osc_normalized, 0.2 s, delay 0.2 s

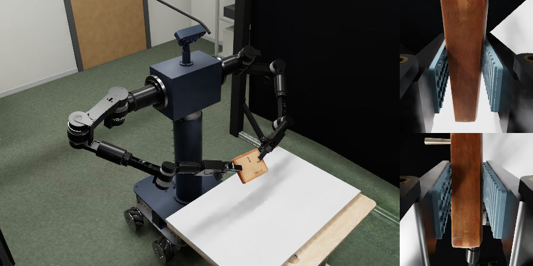R 501 -81 201, 21 90 -37, -66 -15 -73, 21. L 491 73 179, 29 -95 -7, -66 -15 -73, 21. Base. Camera 1429 -1074 1317, -63 53 -56, 64 77 0

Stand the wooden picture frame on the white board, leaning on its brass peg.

[0.025, 0.016, -0.072, 0.019, 0.186, -0.025, 1.00, 0.028, 0.018, -0.054, 0.020, 0.186, -0.025, 1.00, 0.000, 0.000, 0.000]
